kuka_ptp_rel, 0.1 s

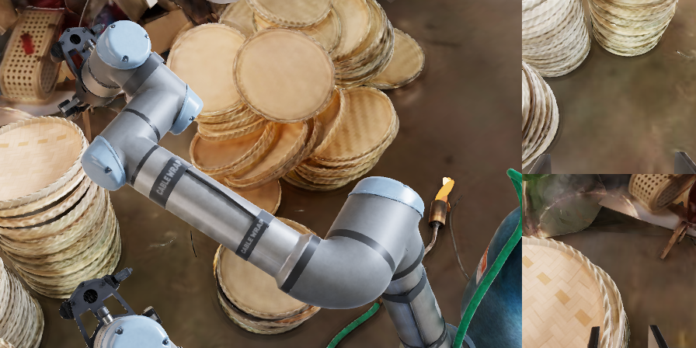R joints -68 -117 -49 -70 86 13, 801 -52 478, 54 15 -83, 17 -98 -6, 39. L joints -76 -53 -111 -76 83 12, 374 146 430, 50 0 -86, 1 -100 0, 88. Camera -93 210 1408, 47 -37 -80, -62 -79 0

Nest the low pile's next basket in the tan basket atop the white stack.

; hold
